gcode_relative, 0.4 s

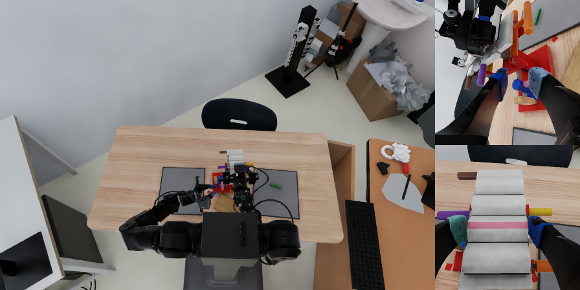R 337 -43 185, 86 6 -50, 6 -100 -1, 63. L 247 59 164, 39 -88 -27, -68 -8 -73, 23. Camera -111 17 1246, 47 2 -88, 2 -100 -2

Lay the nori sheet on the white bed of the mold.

T1 G91 G1 X0.2 Y1.7 Z-7.8 A0.2 B0.1 C0.5 S23.2
T2 G91 G1 X0.0 Y0.0 Z0.0 A0.0 B0.0 C0.0 S23.5
